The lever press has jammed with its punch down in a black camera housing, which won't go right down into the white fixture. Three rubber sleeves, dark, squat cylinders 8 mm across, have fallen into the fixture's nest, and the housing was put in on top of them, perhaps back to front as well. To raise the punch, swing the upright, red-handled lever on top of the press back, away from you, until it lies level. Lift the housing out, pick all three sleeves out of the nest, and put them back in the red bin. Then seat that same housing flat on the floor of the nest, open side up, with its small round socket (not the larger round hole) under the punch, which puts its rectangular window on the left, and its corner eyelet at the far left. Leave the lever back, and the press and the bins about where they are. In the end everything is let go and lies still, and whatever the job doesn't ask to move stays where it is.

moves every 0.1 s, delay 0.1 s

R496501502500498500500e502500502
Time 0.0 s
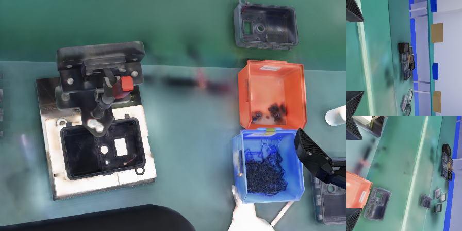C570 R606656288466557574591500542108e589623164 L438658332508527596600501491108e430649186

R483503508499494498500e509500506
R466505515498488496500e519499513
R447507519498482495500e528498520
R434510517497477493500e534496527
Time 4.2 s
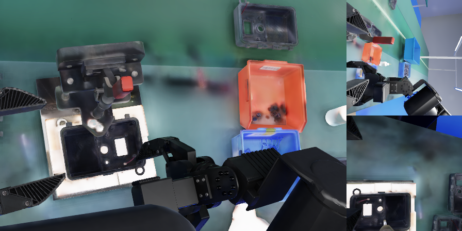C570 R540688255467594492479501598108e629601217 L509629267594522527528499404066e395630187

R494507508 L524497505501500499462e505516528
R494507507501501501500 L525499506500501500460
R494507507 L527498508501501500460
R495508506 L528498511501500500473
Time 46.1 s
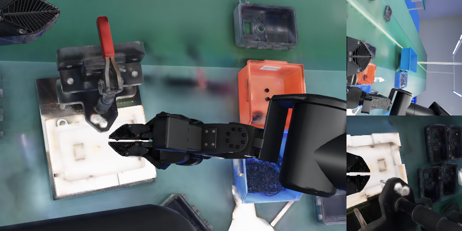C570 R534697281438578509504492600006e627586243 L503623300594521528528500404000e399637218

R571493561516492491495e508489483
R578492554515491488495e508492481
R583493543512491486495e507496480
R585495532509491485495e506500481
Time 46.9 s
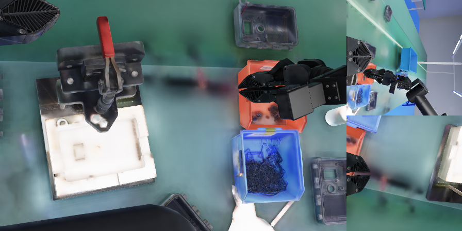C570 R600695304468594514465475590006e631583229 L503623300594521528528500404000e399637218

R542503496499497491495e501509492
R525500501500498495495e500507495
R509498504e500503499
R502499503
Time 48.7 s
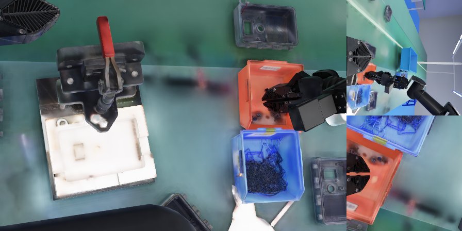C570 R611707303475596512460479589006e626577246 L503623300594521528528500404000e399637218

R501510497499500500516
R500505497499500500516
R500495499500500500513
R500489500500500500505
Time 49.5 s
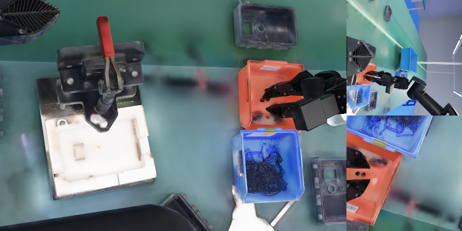C570 R612704302475596511463480591020e628578242 L503623300594521528528500404000e399637218

R498485502500504504500
R500485502499505503500
R498485502499505503500
R497484504500504503500
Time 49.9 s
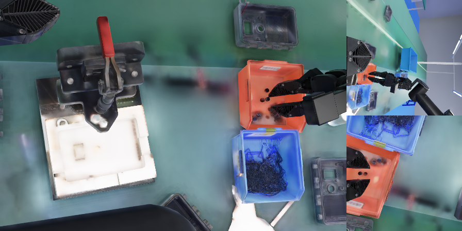C570 R612698302471595510469481593020e630581233 L503623300594521528528500404000e399637218

R497484504501504503500
R496483507502505504500e502529468
R496481509502506505500e500514481
R499484503500504503500
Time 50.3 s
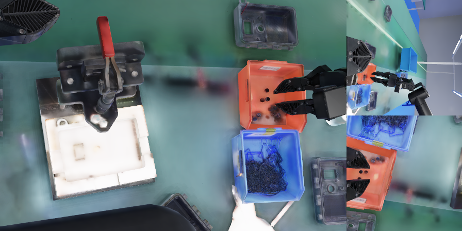C570 R612693302469594512475480595020e632590222 L503623300594521528528500404000e399637218

R499487500499504503500
R499486500499504503500
R499486500500504503500
R499486500500504503500
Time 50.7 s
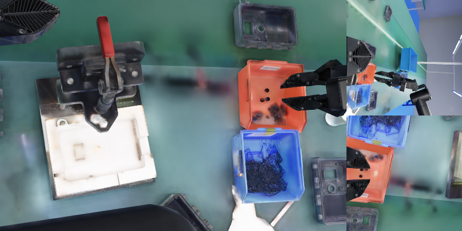C570 R612687303466593512481480596020e631593217 L503623300594521528528500404000e399637218

R499486500499505503500
R499486501499504503500
R499492500
R500497500
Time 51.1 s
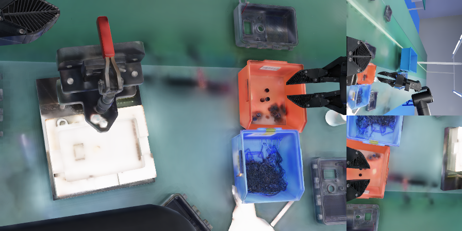C570 R611682303463592514487480597020e631595214 L503623300594521528528500404000e399637218

hold
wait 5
R496502498e500501499
R487508494498497500500e499502501
R475515487497493501500e499503504
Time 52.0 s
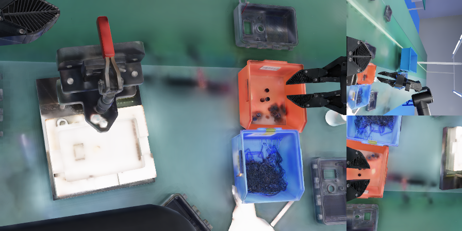C570 R609683302463592512486482597020e631595214 L503623300594521528528500404000e399637218

R464521481496490501500e499504507
R455525474495487501500e499504508
R449526466494485502500e498505510
R446525459493484502500e498504510
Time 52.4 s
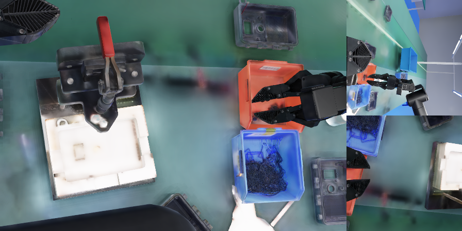C570 R592693292460591499470488595020e630597216 L503623300594521528528500404000e399637218

R446524453493484502500e498504510
R449521449493484503500e498503510
R454517445493484503500e499502510
R459513445494485503500e499501509
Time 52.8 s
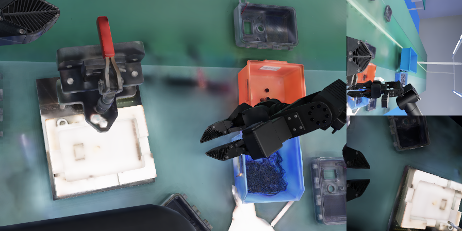C570 R573701275458589483453495588020e630598219 L503623300594521528528500404000e399637218

R465509447494486503500e499500508
R473505451494488503500e499500507
R480502460496490503500e500499505
R486501470497493502500e500499504
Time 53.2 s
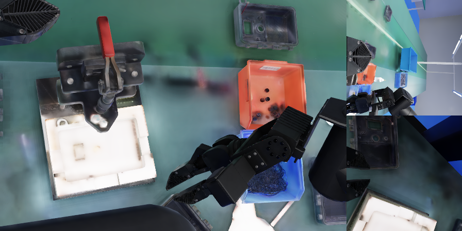C570 R558704253459585467437499577020e630598222 L503623300594521528528500404000e399637218

R492500482498496501500e500499503
R497500494e500500502
hold
hold
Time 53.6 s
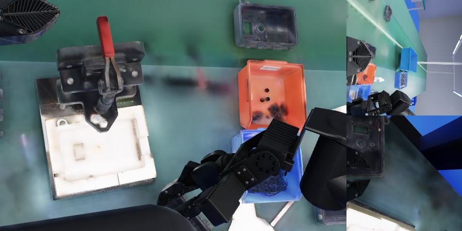C570 R556704248459584464434500575020e630598222 L503623300594521528528500404000e399637218

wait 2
R501506501
R501511500
R501514499
R501514499
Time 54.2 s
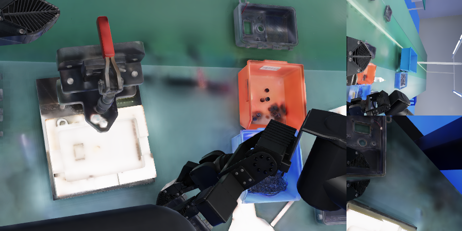C570 R556708248459584464434500575020e629601222 L503623300594521528528500404000e399637218

R501511500
R500508500
R500504501500500500479
R500502500500500500479
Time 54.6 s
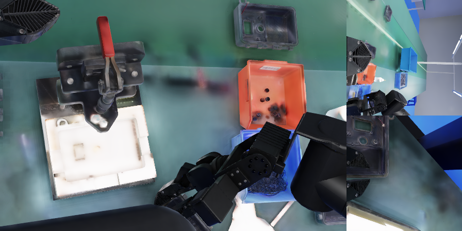C570 R556711248459584464434500575014e628604221 L503623300594521528528500404000e399637218

R501501500500500500487
hold
R501496500
R501492500
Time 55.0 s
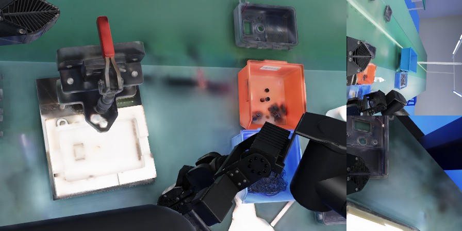C570 R556711248459584464434500575004e628604221 L503623300594521528528500404000e399637218

R500490500499504499497
R499492500499508499497
R499491500498513498497
R499490499497516497497
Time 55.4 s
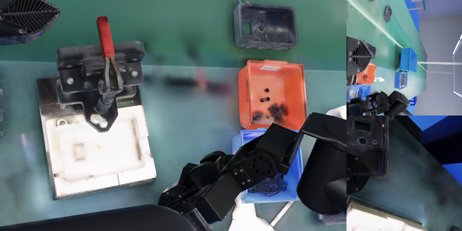C570 R555707250456584469444501583004e630596223 L503623300594521528528500404000e399637218

R498488498497517497497
R498488497497517497497
R499488497497517496497
R499488497496518496497
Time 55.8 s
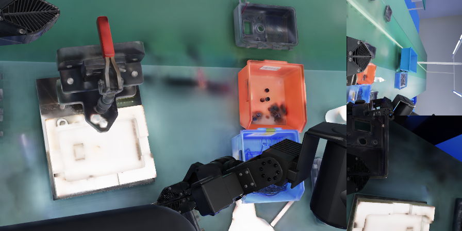C570 R554702251452585479468506595004e631583228 L503623300594521528528500404000e399637218

R499487496496518497497
R499488497497517497497
R499489499497517497497
R497489500497518497497
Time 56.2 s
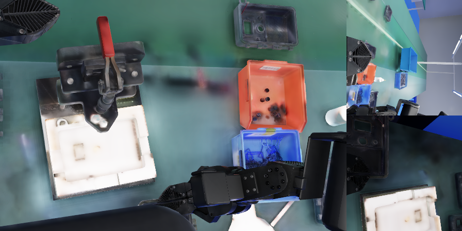C570 R554698251451586487492510599004e631573233 L503623300594521528528500404000e399637218

R497490501497518497497
R496490501498518497497
R496492502498518497497
R496493501497518498497
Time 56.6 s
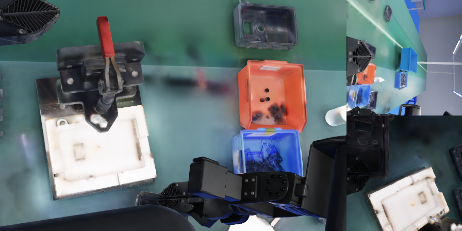C570 R553694253453588499524514596004e630567234 L503623300594521528528500404000e399637218

R496495502498518498497
R496496502498518497497
R494496502497519497497
R493495503497519498497
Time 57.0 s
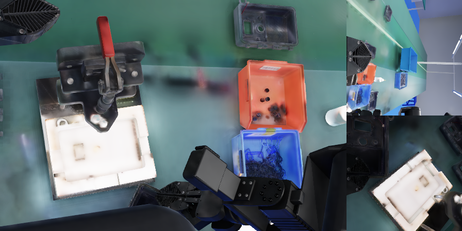C570 R552693254459591508551516585004e630568233 L503623300594521528528500404000e399637218

R493495503498518498497
R494496503498518498497
R493496502498518498497
R493496503498518498497
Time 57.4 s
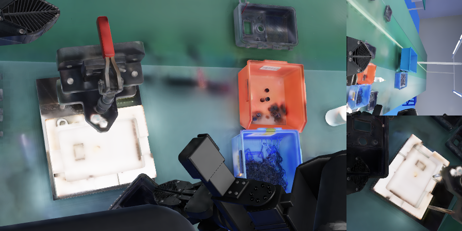C570 R551692255466593516573515567004e631572231 L503623300594521528528500404000e399637218

R492495503498519499497
R492495505498519499497
R493496503497519498497
R493496504498519498497
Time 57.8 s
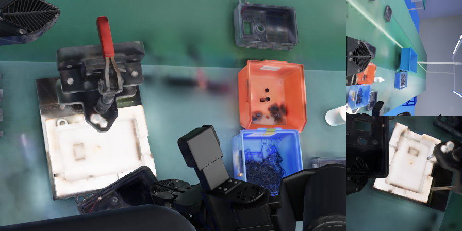C570 R550691257474594520587514547004e632578229 L503623300594521528528500404000e399637218

R492495504499518499497
R492496503498517499497
R494497500497514499497
R494497501499511500497
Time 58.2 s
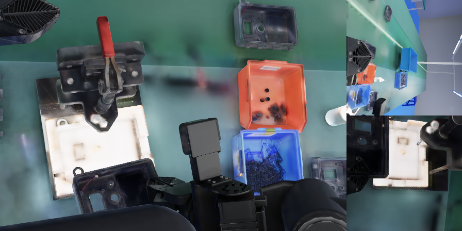C570 R549690258483596523597511523004e632587226 L503623300594521528528500404000e399637218

R496498502500505500497
R497499498
hold
hold
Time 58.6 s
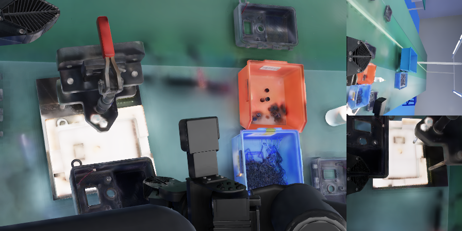C570 R548689258485596523598511516004e631591225 L503623300594521528528500404000e399637218

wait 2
R498502505
R497505510
R497508513
R497508514
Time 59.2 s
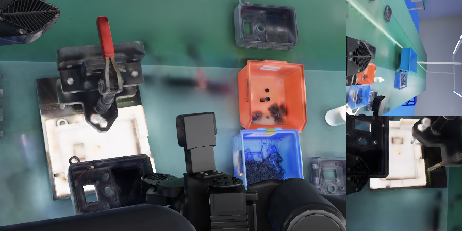C570 R547691261485596523598511517004e630595224 L503623300594521528528500404000e399637218

R497507513
R497507513
R497507513
R497507512
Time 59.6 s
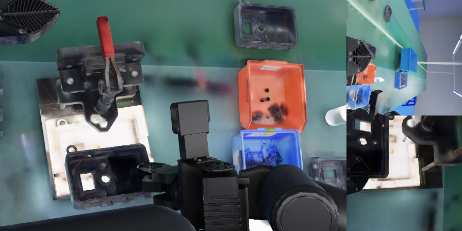C570 R546693265485596523598511517004e629601224 L503623300594521528528500404000e399637218

R497507513
R498508512
R498506512501501500497
R498503510
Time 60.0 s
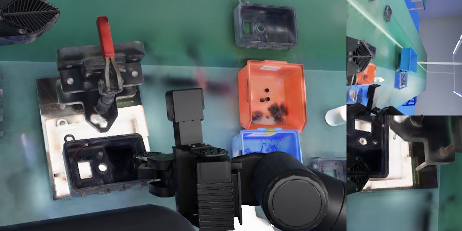C570 R545696270485596524598511516004e627606224 L503623300594521528528500404000e399637218

R497502510
R498502510501500501497
R499502509504500501497
R501502507506500500497
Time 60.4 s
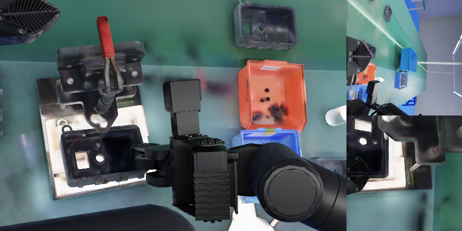C570 R544696274484595526598512516004e626608225 L503623300594521528528500404000e399637218

R500502503505500500497
R499501501505499500497
R499501501505499499497
R500502500505500499497
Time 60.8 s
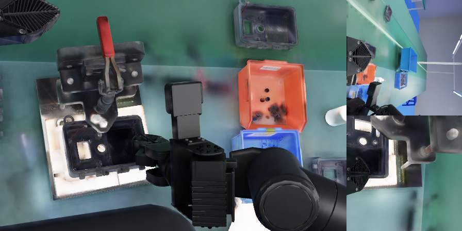C570 R545696278486592536598508518004e626608223 L503623300594521528528500404000e399637218

R499502500505500500497
R500502500506499499497
R500502499506499499497
R500503498505500499497
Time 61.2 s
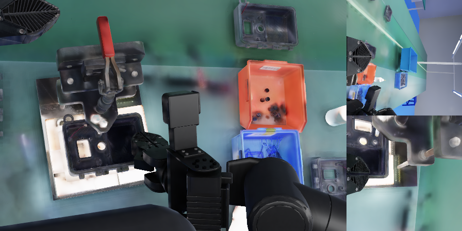C570 R545696278487589544598505520004e626609221 L503623300594521528528500404000e399637218

R499503498505501499497
R499503498506501499497
R499503498506500499497
R499503498506500499497
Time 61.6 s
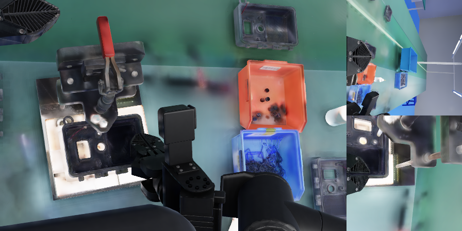C570 R545697278489586550598502520004e625611219 L503623300594521528528500404000e399637218

R498506498503500500497
R498509497
R498511498
R499512498
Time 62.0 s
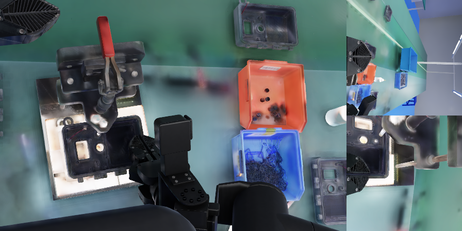C570 R544699277489584553598500520004e624613216 L503623300594521528528500404000e399637218

R500509499
R501507499
R501504499500500499518
R501502499500500499518
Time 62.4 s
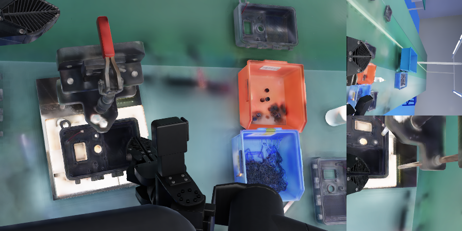C570 R544701277489584553598500520005e624614216 L503623300594521528528500404000e399637218

R500498499500500500515
R500495500500500500506
R500490500
R500488499
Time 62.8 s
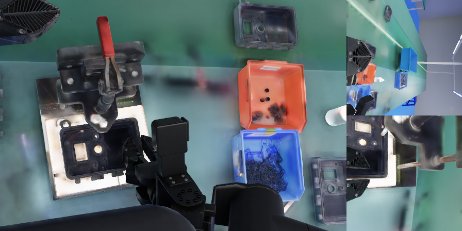C570 R544700277489584553598500519020e624613216 L503623300594521528528500404000e399637218

R501487498500500500506
R502488496500500500506
R503489494500500500511
R503489493499500500508
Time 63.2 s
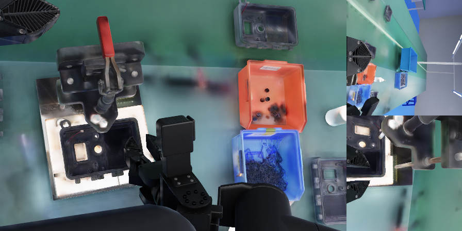C570 R544694276489583554598500519027e626609217 L503623300594521528528500404000e399637218

R503489492499500500512
R503489494500500500508
R503490493500500500512
R503489493500500500508
